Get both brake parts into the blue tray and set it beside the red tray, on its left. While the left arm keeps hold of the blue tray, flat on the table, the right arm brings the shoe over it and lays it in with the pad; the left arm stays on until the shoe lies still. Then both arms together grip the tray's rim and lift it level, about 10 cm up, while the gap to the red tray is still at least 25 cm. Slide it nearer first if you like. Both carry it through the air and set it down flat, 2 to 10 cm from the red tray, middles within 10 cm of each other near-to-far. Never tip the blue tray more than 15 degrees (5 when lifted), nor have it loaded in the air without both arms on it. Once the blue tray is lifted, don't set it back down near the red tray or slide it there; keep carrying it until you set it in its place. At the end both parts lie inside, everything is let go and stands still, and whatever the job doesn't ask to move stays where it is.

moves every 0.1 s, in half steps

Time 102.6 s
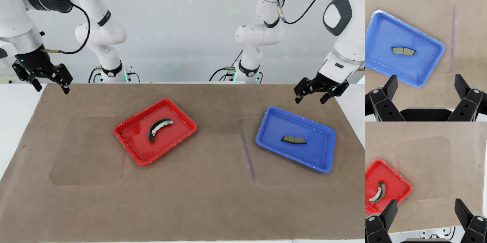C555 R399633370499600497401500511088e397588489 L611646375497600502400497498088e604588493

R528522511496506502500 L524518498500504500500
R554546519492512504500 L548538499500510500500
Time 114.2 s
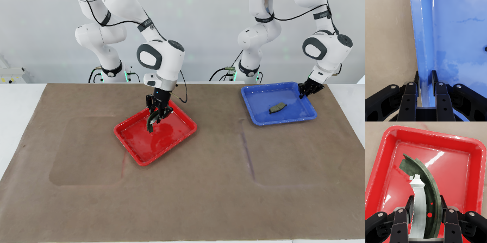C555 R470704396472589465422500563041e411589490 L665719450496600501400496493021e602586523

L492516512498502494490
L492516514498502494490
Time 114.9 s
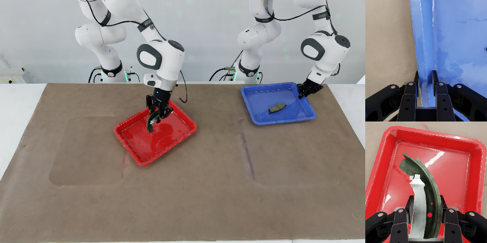C555 R470704396472589465422500563041e411589490 L664721451498600501400498493022e602586523

L494506506
L494500502
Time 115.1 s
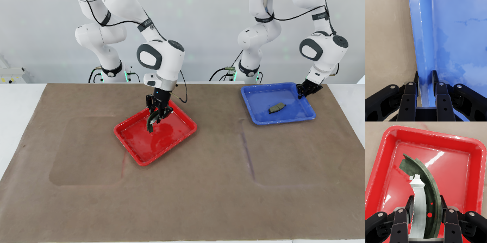C555 R470704396472589465422500563041e411589490 L664721451499600501400499494022e602586524

L494498502
L494498502
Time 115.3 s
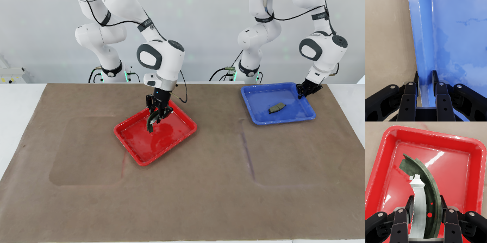C555 R470704396472589465422500563041e411589490 L664721451500600500400500494022e602586524

L494498502
L494498502
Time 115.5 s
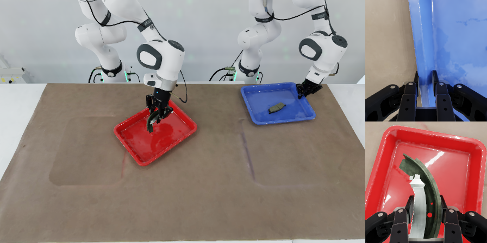C555 R470704396472589465422500563041e411589490 L664721451500600500400500494022e601586524

L494500502
L494500502
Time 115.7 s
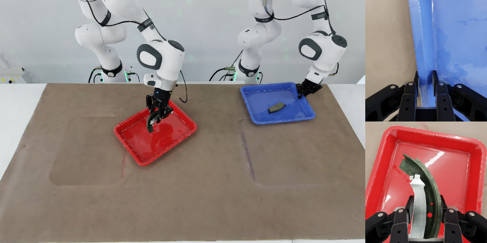C555 R470704396472589465422500563041e411589490 L664721451500600500400500495022e601586525

L496500502
hold
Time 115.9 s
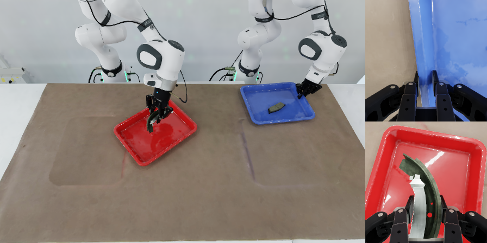C555 R470704396472589465422500563041e411589490 L664721451500600500400500495022e601587525

hold
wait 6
R528502511500488502490 L498500500500498502490
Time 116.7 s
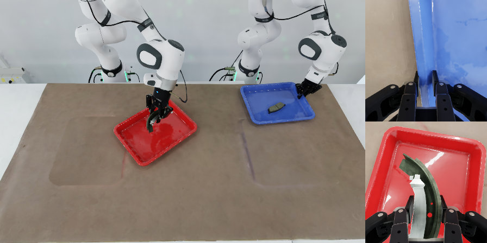C555 R470704396472589465422500563041e411589491 L664721451500600500400500495022e601587525

R556502519500476502490 L500500500500496502490
R601504534500458500490 L500500500500494502490
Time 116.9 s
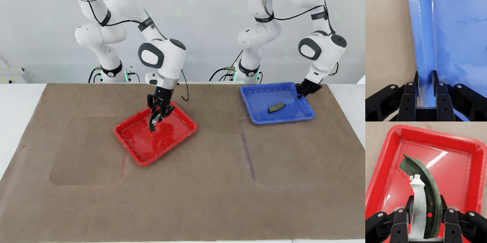C555 R473704398473589463419499558041e412589491 L664721451500600500400500495022e601587525

R637504545500446498490 L500500498500492502490
R661506549502438498490 L502500498500490502490
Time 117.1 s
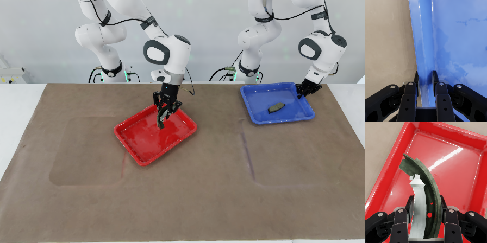C555 R482703402478588459411499546041e413589492 L664721451500600500400500495022e601587525

R671510550502434498490 L502500498500488502490
R677516544504434498490 L502500498500486502490
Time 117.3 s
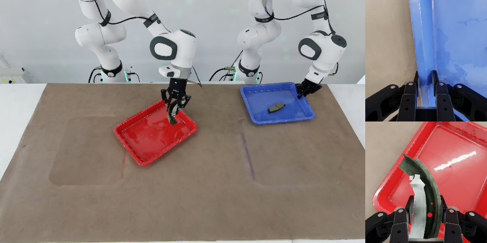C555 R493702407485588454405499531041e414589492 L664721451500600500400500494022e601587525

R681522540506434498490 L502500498500484502490
R683526538508434498490 L504500496500482502490
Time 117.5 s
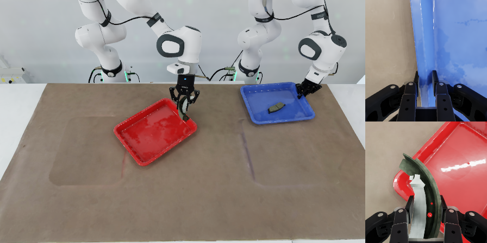C555 R505701411492587452401499514041e416590491 L664721451500600500400500493022e601587525

R685528538508432498490 L504500496500482502490
R687528538508432498490 L504500496500484502490
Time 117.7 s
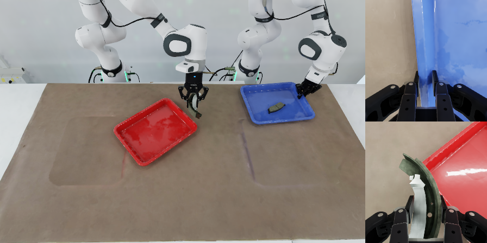C555 R514701414498587452400498501041e418591488 L664721451500600500400500492022e601587525

R689526540508434498490 L504500496500486502490
R689526542508434498490 L504500496500486502490
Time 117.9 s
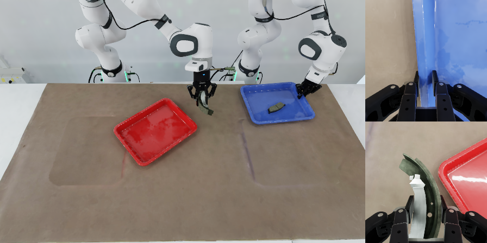C555 R528701418508588452402497480041e422594484 L664721451500600500400500491022e601587525

R691526544508434496490 L504500496500488502490
R691528544508434496490 L504500496500488502490
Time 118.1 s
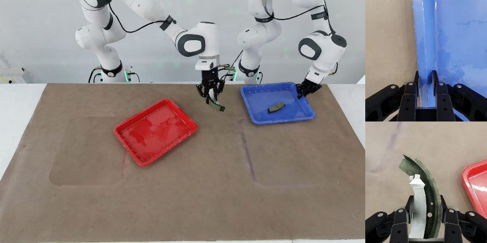C555 R537701421513588454405497467041e425596481 L664721451500600500400500491022e601587525

R691530544508434498490 L504500496500488502490
R691530544508434498490 L504500496500488502490
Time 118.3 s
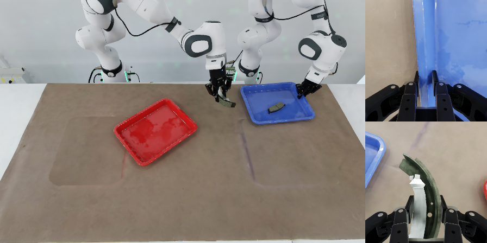C555 R552701426522588458415497448041e430600476 L664721451500600500400500490022e601587525

R693532544508434498490 L504500496500488502490
R695534544508434496490 L504500496500490502490
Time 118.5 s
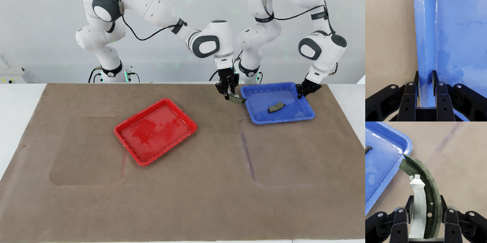C555 R564700431529588463425496434041e435605473 L664721451500600500401500489022e601587525

R695534544510434496490 L504500496500490502490
R693538546510434498490 L504500496500490502490
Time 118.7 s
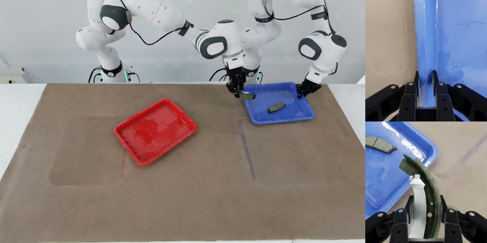C555 R576700435535588468438496422041e441611469 L664721451500600500401500489022e601587525

R693542546510436498490 L504500496500492502490
R679558544510440500490 L504500496500492500490
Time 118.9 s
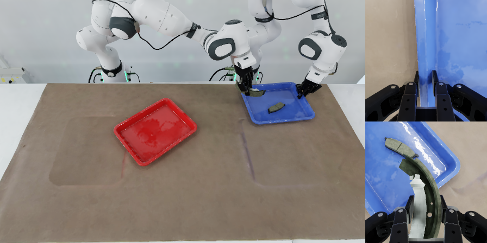C555 R585700437539588473449496414041e446616467 L664721451500600500401500489022e601587525

R669572542510444500490 L504500496500492500490
R633594531512460500490 L504500496500492502490
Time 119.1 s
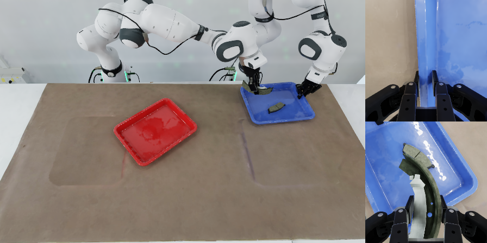C555 R599701442543588479466494406041e454627466 L664721451500600500401500488022e601587525

R602610522514472500490 L504500496500494500490
R564614513514486500490 L504500496
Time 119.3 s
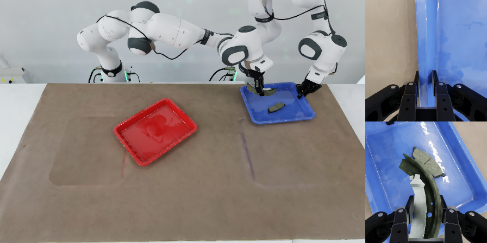C555 R605707443544588483473495404041e460636467 L664721451500600500401500487022e601587525

R538606507514494500490 L504500496
R522590504512498500490 L504500496
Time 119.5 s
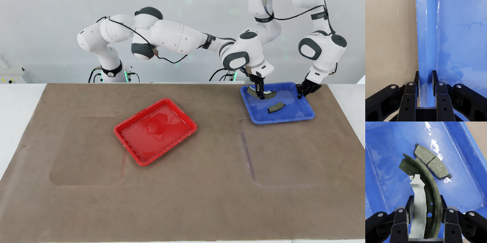C555 R607712443544589485474496403041e462641467 L664721451500600500401500487022e601587525

R516576504510500500490 L504500496
R516564506508500498490 L504500496
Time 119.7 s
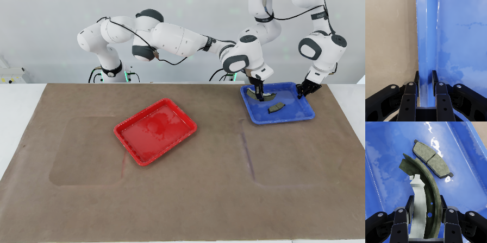C555 R607715443543589486475497403041e462642466 L664721451500600500401500487022e601587525

R516560508508500498490 L504500496
R516558508506500498490 L504500496
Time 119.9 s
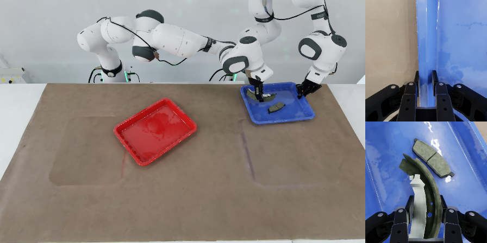C555 R607716443543589486475497403041e463643466 L664721451500600500401500487022e601587525

R516558508506500498490 L504500496
R516554508506500498490 L504500496
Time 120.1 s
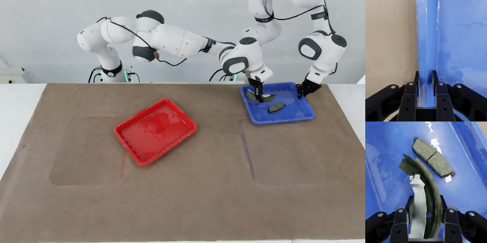C555 R607717443543589486475497403041e463643466 L664721451500600500401500487022e601587525

R516550508506500498490 L504500496
R514548506506500498490 L504500496
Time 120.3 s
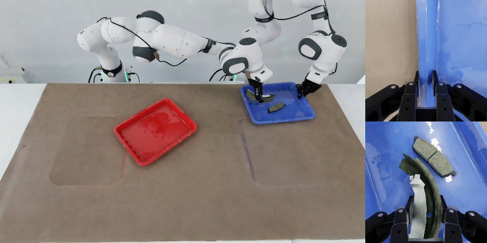C555 R607718443543589486475497403041e463644466 L664721451500600500401500487022e601587525

R514546506506500498490 L504500496
R514542506506500498515 L504500496
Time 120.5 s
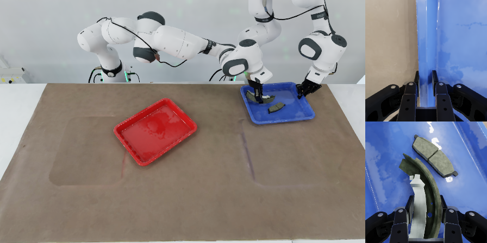C555 R608721443544589487475498403041e464645467 L664721451500600500401500487022e601587525

R510532506506500500515 L504500496
R508518504504500500515 L504500496
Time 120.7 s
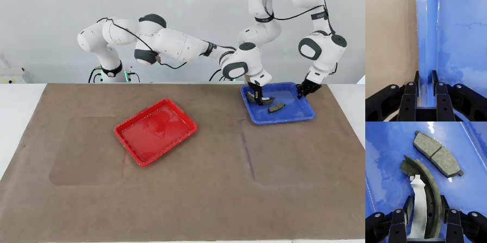C555 R609724444544589488475499403051e465648467 L664721451500600500401500487022e601587525

R502502502502500500510 L504500496
L504500496
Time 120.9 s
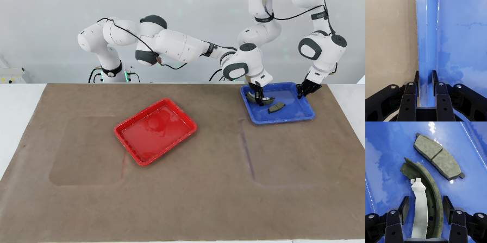C555 R610723444545589488475500403056e465649467 L664721451500600500401500487022e601587525

R492500502 L504500496
R490502502 L504500496
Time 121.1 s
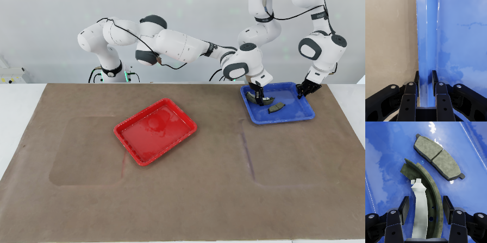C555 R610723444545589488475500403056e465649467 L664721451500600500401500487022e601587525

R490504502 L504500496
R490504502 L504500496
R490502502 L504500496
R492502502 L504500496
R492502502 L504500496
R492500502 L504500496
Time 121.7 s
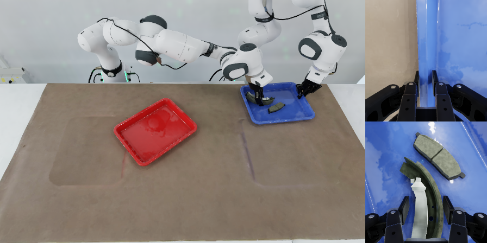C555 R610724444545589489475500403056e465649467 L664721451500600500401500487022e601587525

R492500502 L504500496
R494498500 L504500496
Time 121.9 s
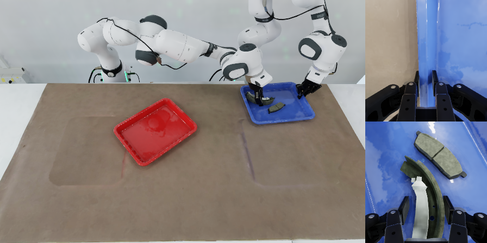C555 R609724444544589489475500403056e465649467 L664721451500600500401500487022e601587525

R494496498 L504500496
R494494498 L504500496
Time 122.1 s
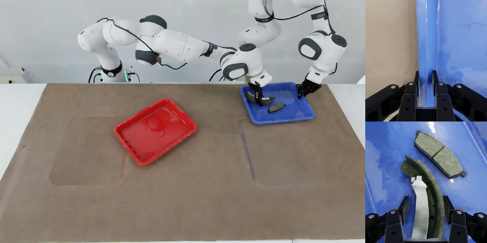C555 R609724444544589489475500403056e465649467 L664721451500600500401500487022e601587525

R496494498 L504500496
R498496500 L504500496
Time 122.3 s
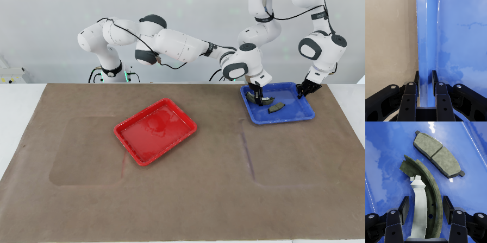C555 R609724444544589489475500403056e465648467 L664721451500600500401500487022e601587525

L504500496
L504500496
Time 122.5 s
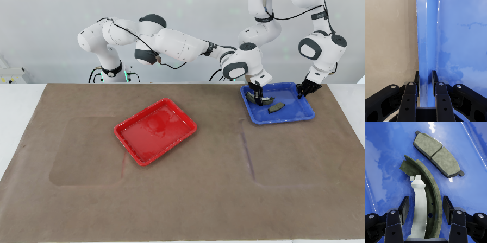C555 R609723444544589488475500403056e465648467 L664721451500600500401500487022e601587525

L504500496
L504500496
L504500496
L504500496
R502466500 L504500496
R502432500 L502500498
R494414496508516502500
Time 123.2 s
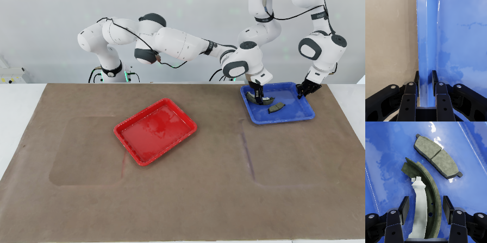C555 R609720444544589489474500403056e464646467 L664721451500600500401500487022e601587525

R486406494514530504500 L500498500
R474424487524546506500
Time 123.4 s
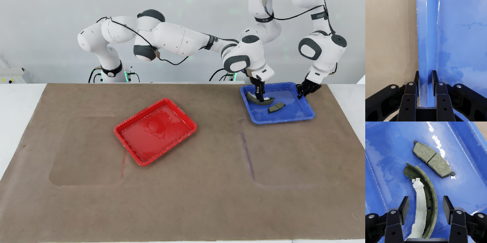C555 R607713443542590489467503406056e463642468 L664721451500600500401500487022e601587525

R468446483528556507500
R462470479532562505500
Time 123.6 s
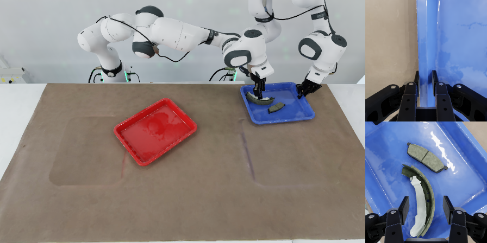C555 R604708443538592490454509412056e462639468 L664721451500600500401500487022e601587525

R461486475532566505500
R457496473532568505500
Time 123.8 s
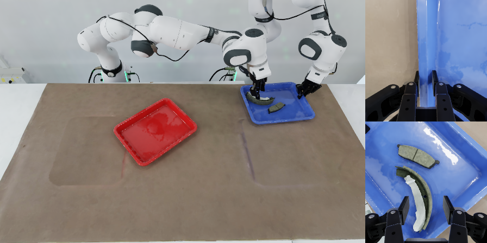C555 R602707441536593491443514419056e462638468 L664721451500600500401500487022e601587525

R453500475532568507500
R450500477532568509504
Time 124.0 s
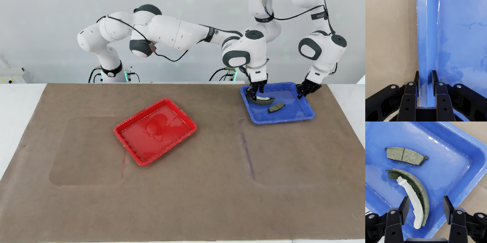C555 R598708439532595494427520435056e460637467 L664721451500600500401500487022e601587525

R448500479532566509500
R448502479530566509505
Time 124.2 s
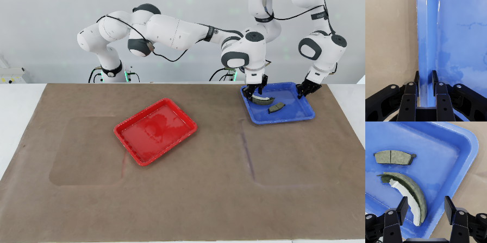C555 R594708437529596497417523450060e459636466 L664721451500600500401500487022e601587525

R448506479530566507500
R452522481528560507500
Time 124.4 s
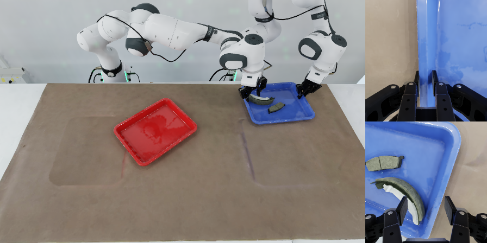C555 R591709435527596500409525466061e458634465 L664721451500600500401500487022e601587525

R456538483524554506500
R470554489516536504500
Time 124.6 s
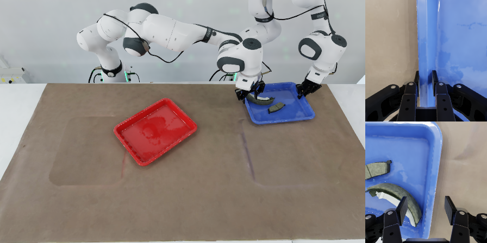C555 R587712434524597503405524480061e456634463 L664721451500600500401500487022e601587525

R486564496508522502500
R502558502502510498500
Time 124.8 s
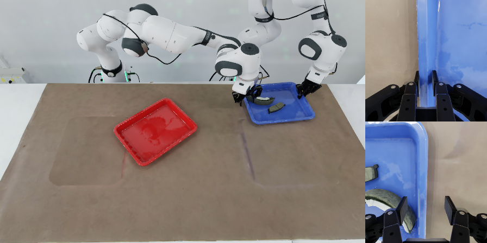C555 R585715433523597503404523485061e456634462 L664721451500600500401500487022e601587525

R512550506502506496500
R522532506502504494500
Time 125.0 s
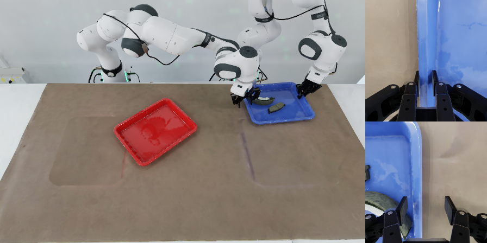C555 R584719433522598503403522486061e455634462 L664721451500600500401500487022e601587525

R530520505500502494500
R534510503500502494489
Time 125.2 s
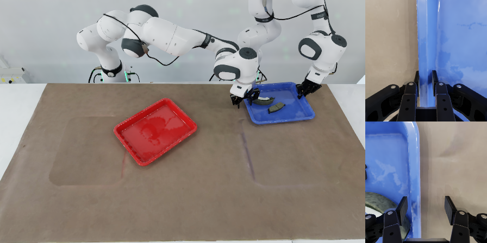C555 R584721434522598503403522486060e456634462 L664721451500600500401500487022e601587525

R536508503500502494489
R536506501500502494488
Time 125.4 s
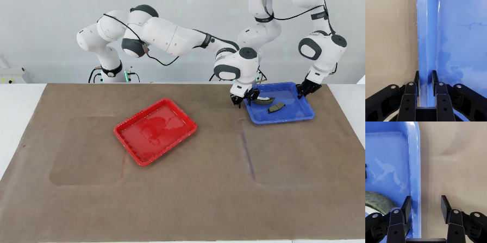C555 R584721434522598503403522486050e456634462 L664721451500600500401500487022e601587525

R536506499500502494500
R534506497500504494500
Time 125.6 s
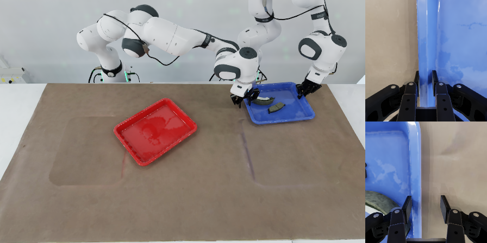C555 R584721434522598503403522486048e456635462 L664721451500600500401500487022e601587525

R534506497500504494500
R534508497500504494500
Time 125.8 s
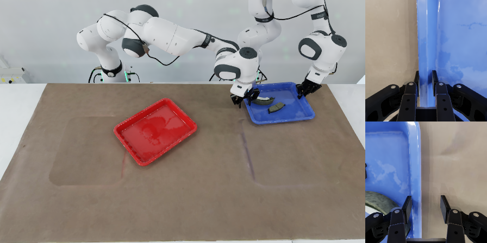C555 R584721434522598503403522486048e456635462 L664721451500600500401500487022e601587525

R534506497500502494500
R532504495500502492460
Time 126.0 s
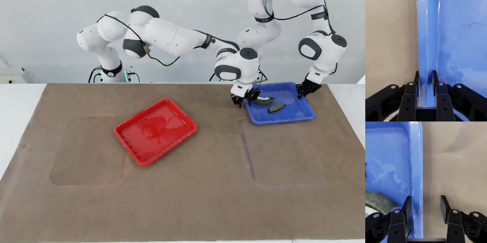C555 R585722435522598504403522486048e457636462 L664721451500600500401500486022e601587525

R528498489500502494460
R518490484498502494460
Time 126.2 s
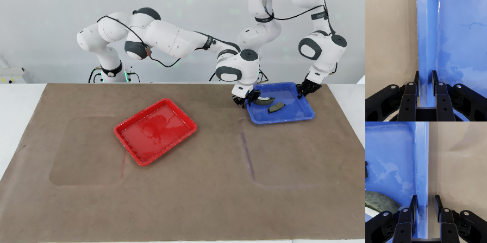C555 R588723436524597504404524487025e458638463 L664721451500600500401500486022e601587525

R510486484498502496469
R496490486498500500482
